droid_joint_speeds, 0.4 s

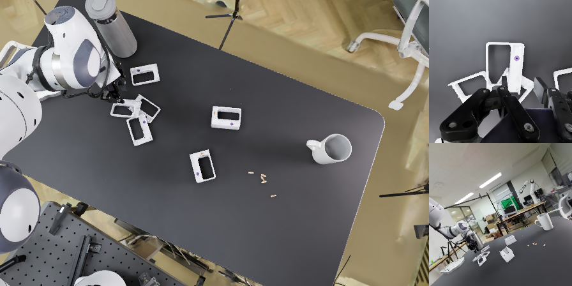R joints 34 38 -8 -100 -1 128 98, 561 268 68, -10 -18 -98, 93 33 -15, 43. Camera 400 -163 964, 18 9 -98, 47 -88 0

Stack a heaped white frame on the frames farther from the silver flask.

[-0.01, 0.06, 0.00, -0.03, 0.01, 0.09, 0.00, 0.50]
